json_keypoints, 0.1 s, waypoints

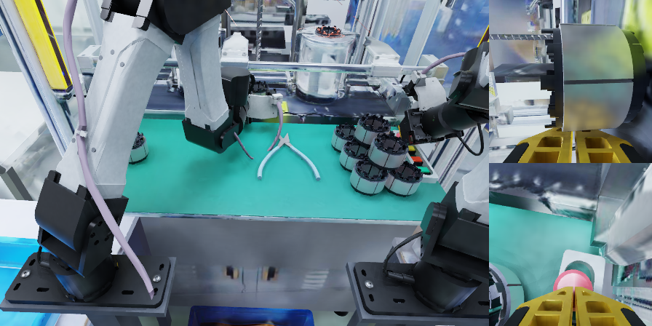R 341 -322 14, 68 6 -73, 16 -98 7, 0. L 474 43 31, 99 -11 -13, -14 -3 -99, 0. Camera -208 29 376, 77 0 -64, 2 -100 2
{"right": {"points": [259.2, -329.2, 101.5, 339.2, -312.3, 13.1, 342.5, -332.0, 14.5]}, "left": {"points": [355.6, 55.7, 46.3, 472.5, 42.6, 20.6, 475.2, 43.2, 40.4]}}

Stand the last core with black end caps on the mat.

{"right": {"points": [259.9, -328.2, 100.9, 337.4, -311.3, 10.3, 340.6, -331.0, 11.6]}, "left": {"points": [359.9, 34.4, 49.6, 476.3, 14.9, 25.8, 478.8, 15.8, 45.6]}}
